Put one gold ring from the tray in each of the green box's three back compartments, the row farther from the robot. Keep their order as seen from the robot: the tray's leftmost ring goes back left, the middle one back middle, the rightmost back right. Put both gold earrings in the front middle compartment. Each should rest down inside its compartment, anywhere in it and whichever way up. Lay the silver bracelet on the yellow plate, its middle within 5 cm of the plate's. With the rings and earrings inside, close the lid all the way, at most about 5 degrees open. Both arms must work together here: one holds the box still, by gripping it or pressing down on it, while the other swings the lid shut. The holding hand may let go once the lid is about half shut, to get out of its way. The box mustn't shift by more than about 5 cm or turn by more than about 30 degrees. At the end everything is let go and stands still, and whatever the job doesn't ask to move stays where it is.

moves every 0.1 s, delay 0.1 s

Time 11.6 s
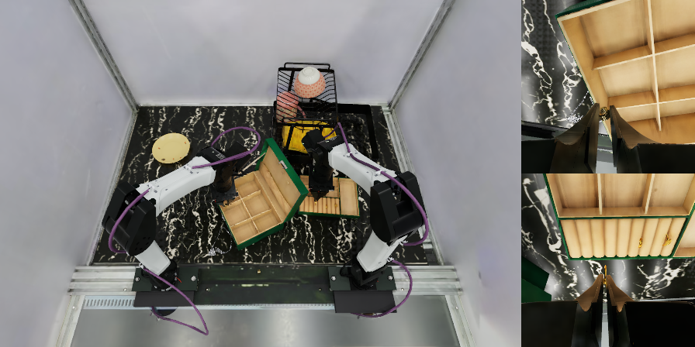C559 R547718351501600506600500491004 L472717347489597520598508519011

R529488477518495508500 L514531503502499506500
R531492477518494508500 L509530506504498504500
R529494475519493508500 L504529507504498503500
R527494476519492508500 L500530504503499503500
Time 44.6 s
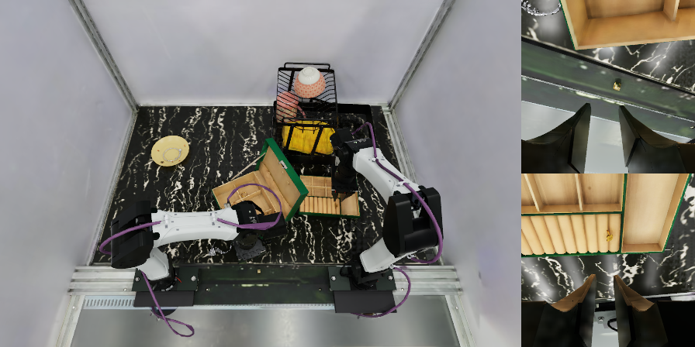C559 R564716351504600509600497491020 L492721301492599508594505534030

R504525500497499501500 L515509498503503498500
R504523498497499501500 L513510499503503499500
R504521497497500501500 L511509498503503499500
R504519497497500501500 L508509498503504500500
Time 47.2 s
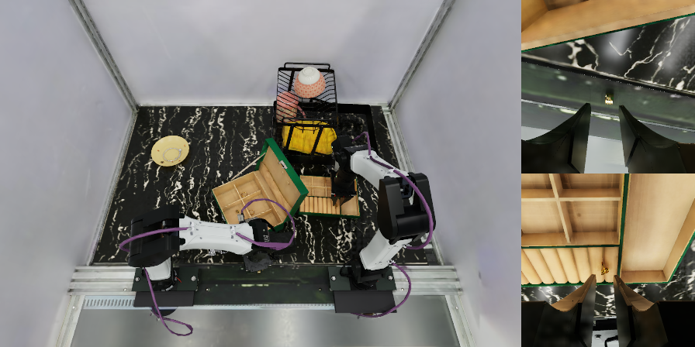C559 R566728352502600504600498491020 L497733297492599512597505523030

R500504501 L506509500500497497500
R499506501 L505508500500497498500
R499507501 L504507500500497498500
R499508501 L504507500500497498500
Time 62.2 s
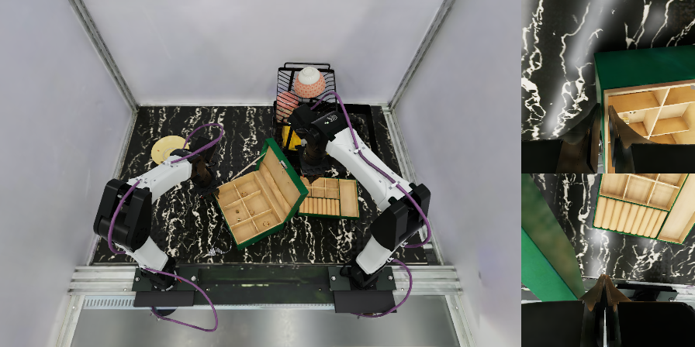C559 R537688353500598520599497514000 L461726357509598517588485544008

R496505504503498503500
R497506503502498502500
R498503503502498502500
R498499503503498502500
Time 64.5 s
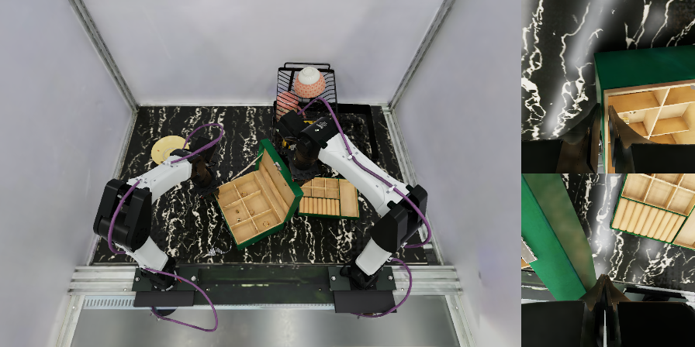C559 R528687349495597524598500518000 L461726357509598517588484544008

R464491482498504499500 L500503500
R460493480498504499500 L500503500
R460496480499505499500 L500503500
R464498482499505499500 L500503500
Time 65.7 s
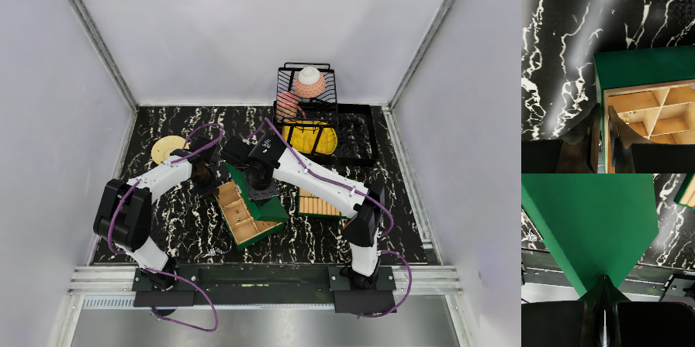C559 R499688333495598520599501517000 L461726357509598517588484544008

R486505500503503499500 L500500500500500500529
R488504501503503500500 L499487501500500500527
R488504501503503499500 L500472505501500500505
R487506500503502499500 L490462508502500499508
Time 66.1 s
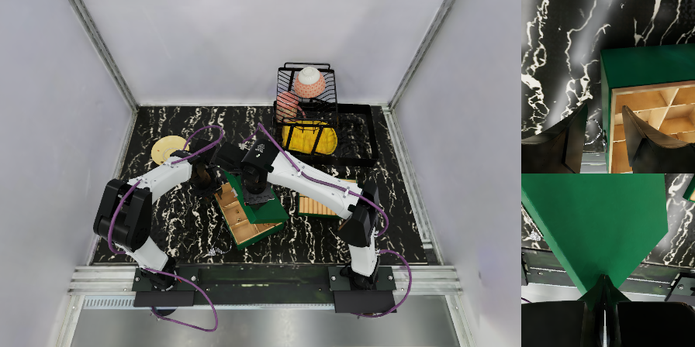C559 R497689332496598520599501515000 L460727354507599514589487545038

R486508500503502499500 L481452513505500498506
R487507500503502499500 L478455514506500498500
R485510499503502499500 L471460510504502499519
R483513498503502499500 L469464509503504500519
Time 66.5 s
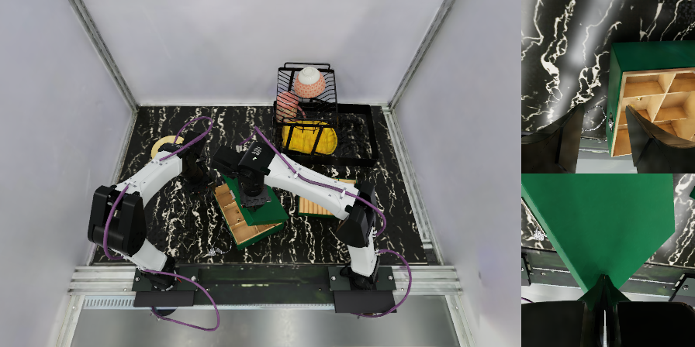C559 R494690331495598520599502515000 L454718355508599514587486548047

R481515498503502499500 L467468508503504500513
R476525495503502499500 L466465509504504499522
R473533493503503498500 L468463508505505499521
R473542491503503498500 L479468509505505499515
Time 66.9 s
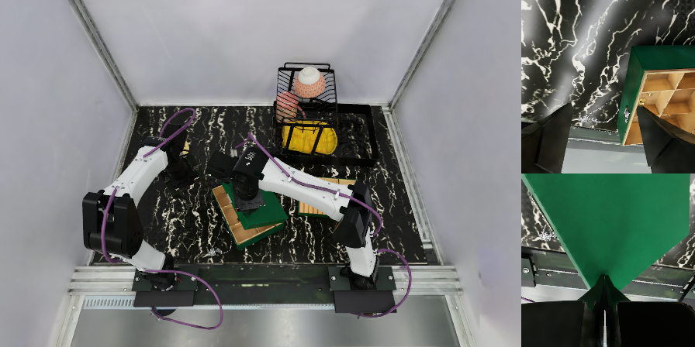C559 R490693329494598520599503516000 L444711356507599513586487549076

R474550491502503497500 L490476508505506499500
R479549494503504498500 L499484507505506499500
R482545498503504499500 L501486507505504499500
R486536500504504499500 L501486510506503499500
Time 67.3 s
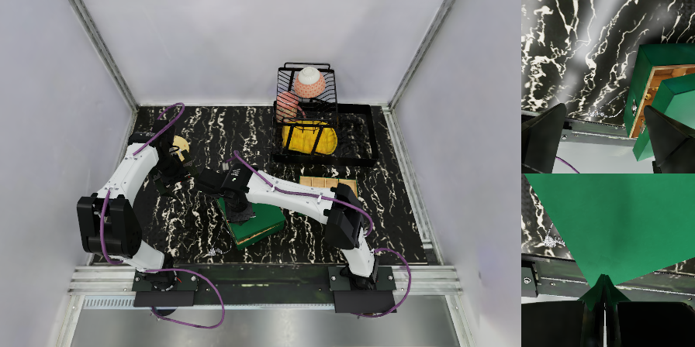C559 R483705325495598520599502515000 L439708356508599512587487548083

R489530501504503499500 L501486510506503500500
R494512501504502498507 L501487510506503500500
R500496501503502498507 L501491508504502500500
R514485501503502497540 L500496504
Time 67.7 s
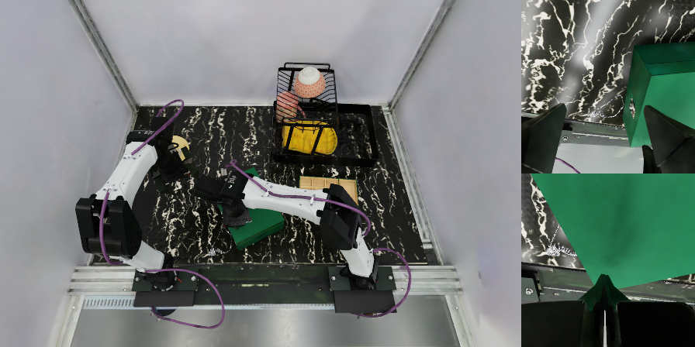C559 R481711325493598520599504514002 L440705357509598516588485545083

R525478502503502497540
R532473502503502498532
R533474501503502498507
R532480502503501497540
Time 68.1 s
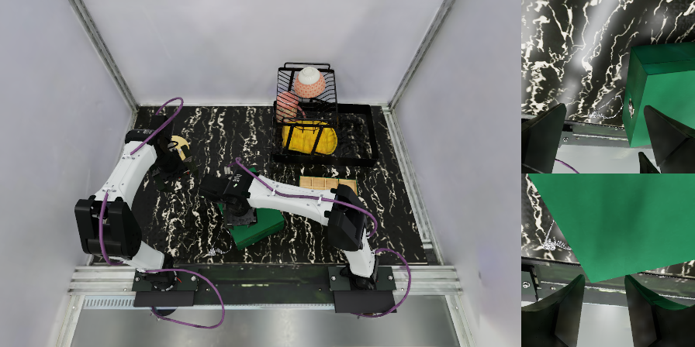C559 R485706324493598521599504514045 L440704358509598517588485544083

R529489502502501496538
R527495501502500494527
R525495502502500495500
R521494502502500496500
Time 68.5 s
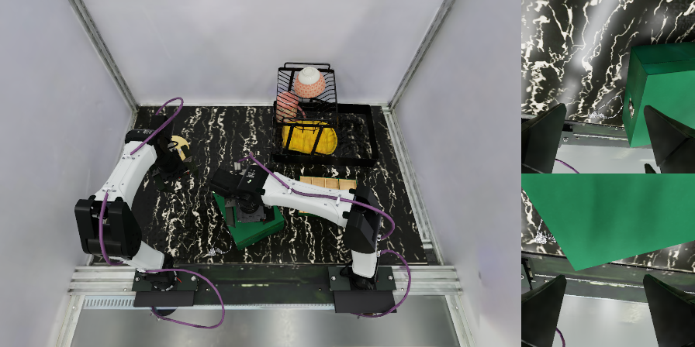C559 R491702324492597521599505513083 L440704358509598517588485544083

R519494502502500496500
R518494502502500496500
R518495501502500496500
R519496501501500495500
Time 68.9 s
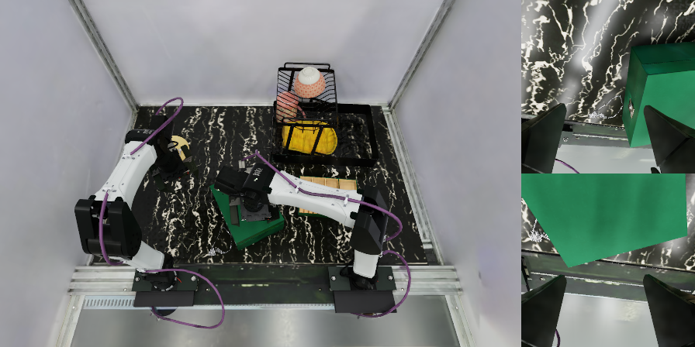C559 R494700325492597522599505513083 L440704358509598517588485544083

R516496501501500496500
R513497502502500496500
R511499501501500496500
R509500500501500496500
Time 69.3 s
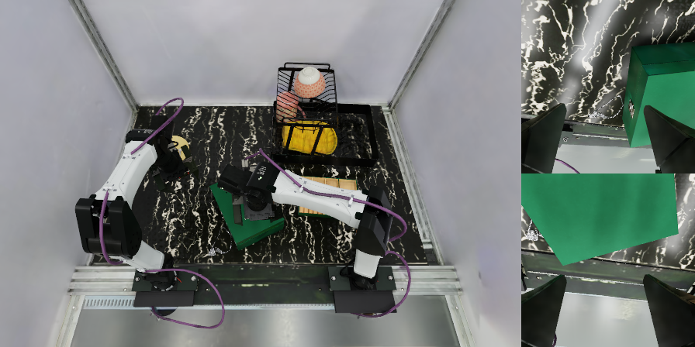C559 R496699325492597522599505513083 L440704358509598516588485544083

R509500500501500496500
R509500500501500496500
R508500501501500496500
R506500501502500497500
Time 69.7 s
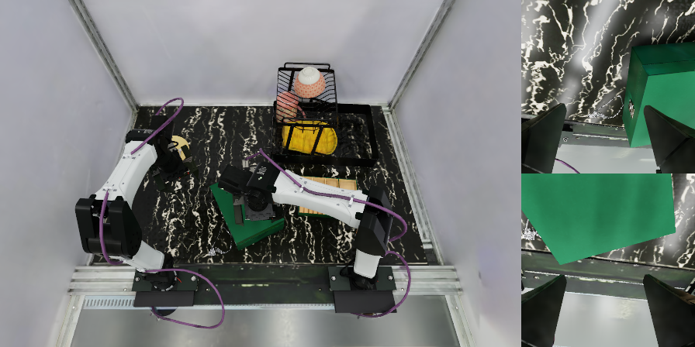C559 R497699325494597521599503513083 L440704358509598516588485544083

R504499501
R502499501
hold
hold
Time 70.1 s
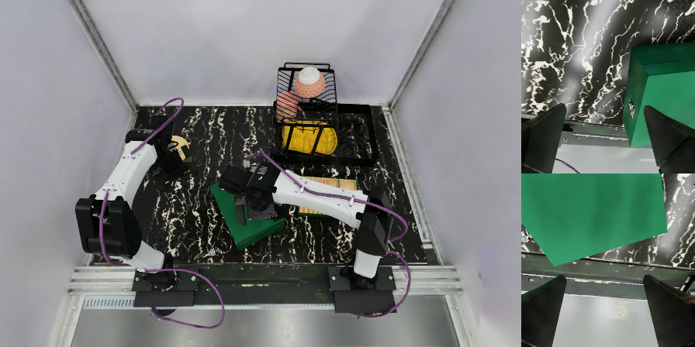C559 R499699325496597523599501513083 L440704358509598516588485544083

hold
hold
hold
hold
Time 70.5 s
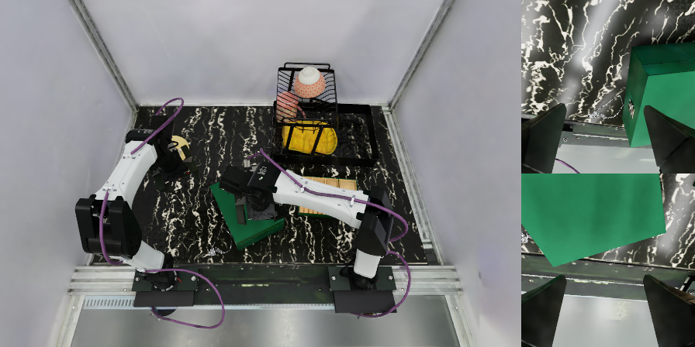C559 R499699325496597523599501513083 L440704358509598516588485544083

hold
hold
hold
hold
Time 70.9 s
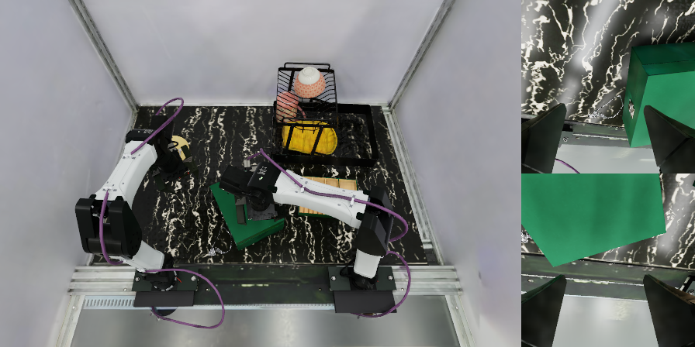C559 R499699325496597523599501513083 L440704358509598516588485544083

hold
hold
hold
hold
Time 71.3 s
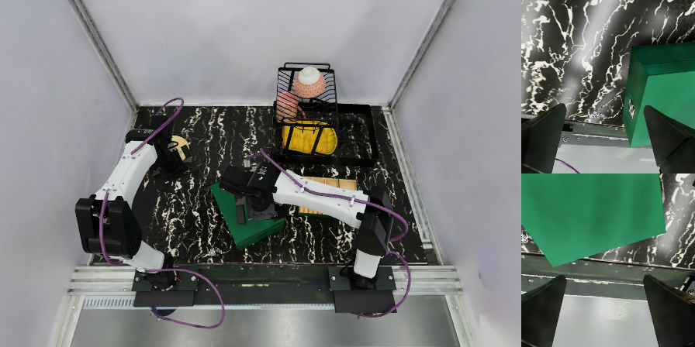C559 R499699325496597523599501513083 L440704358509598516588485544083

done
